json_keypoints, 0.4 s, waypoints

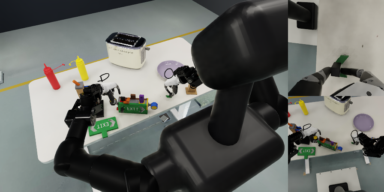R 419 -184 42, -14 12 -98, 99 8 -13, 14, tips -21 121 183, -23 160 202, -34 117 152, -55 123 145, -76 129 139. L 492 105 98, -28 -45 -85, 85 -53 0, 61, tips 19 118 170, 21 210 182, 30 145 130, 52 150 125, 74 154 119. Camera -105 274 811, 58 -31 -75, -47 -88 0
{"right": {"points": [436.4, -198.4, 159.8, 402.2, -185.3, 44.3, 435.9, -182.4, 39.6], "thumb": [-20.8, 120.9, 182.9], "index": [-22.8, 159.9, 202.5], "middle": [-33.8, 117.4, 151.8], "ring": [-54.9, 123.2, 145.2], "little": [-76.0, 129.3, 139.4]}, "left": {"points": [525.4, 158.7, 200.0, 526.7, 83.4, 98.2, 457.8, 126.1, 98.0], "thumb": [19.1, 117.7, 170.4], "index": [20.9, 210.1, 181.9], "middle": [30.3, 145.3, 130.4], "ring": [52.2, 150.1, 124.8], "little": [73.5, 154.0, 119.0]}}

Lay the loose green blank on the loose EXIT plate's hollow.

{"right": {"points": [481.9, -105.6, 177.7, 458.3, -103.3, 59.6, 476.3, -94.9, 57.9], "thumb": [-20.8, 121.1, 182.9], "index": [-22.8, 159.7, 202.4]}, "left": {"points": [525.4, 158.7, 199.9, 529.1, 81.8, 98.1, 455.2, 127.6, 97.9], "thumb": [19.1, 117.9, 170.4], "index": [21.0, 209.9, 182.0]}}
